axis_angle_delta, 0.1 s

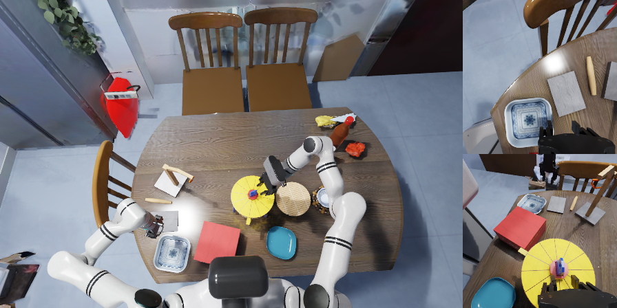R 391 -133 250, -15 48 -87, 96 28 -1, 33. L 270 295 170, 0 0 -100, 94 -33 0, 42. Camera 71 -10 1302, 42 -1 -91, -5 -100 -2

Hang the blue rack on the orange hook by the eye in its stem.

right position: 0.0 0.0 0.0; gripper: 3.2
left position: 0.0 0.0 0.0; gripper: 4.2
